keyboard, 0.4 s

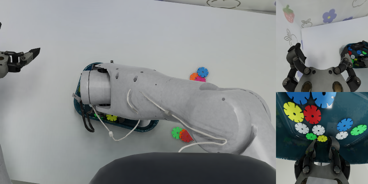R -77 1001 131, -1 99 -11, 100 1 4, 35. L -304 802 286, 25 57 78, 95 2 -32, 121. Camera 1020, 0 98 19, 100 0 0

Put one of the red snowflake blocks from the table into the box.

R> d1 r31 w4 q3 z5
